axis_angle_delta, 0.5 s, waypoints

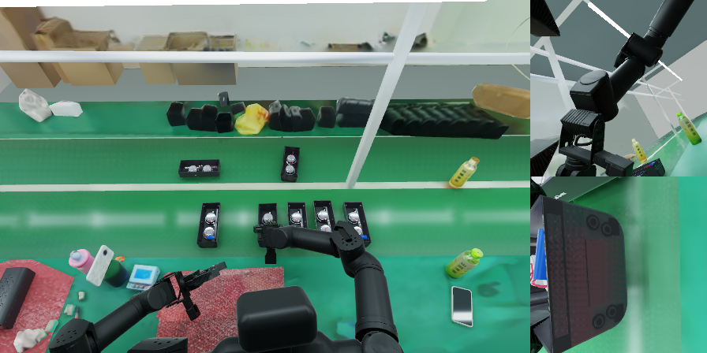R 608 -30 50, 59 -3 -80, 6 100 1, 92. L 351 136 251, 23 -93 28, 54 -12 -83, 108. Camera -59 16 1244, 63 -4 -77, -7 -100 -1

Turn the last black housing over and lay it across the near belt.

right position: 0.0 -0.5 -1.5; rotation: -0.77 0.34 -0.54 0.6; gripper: 5.2
left position: 0.0 0.0 0.0
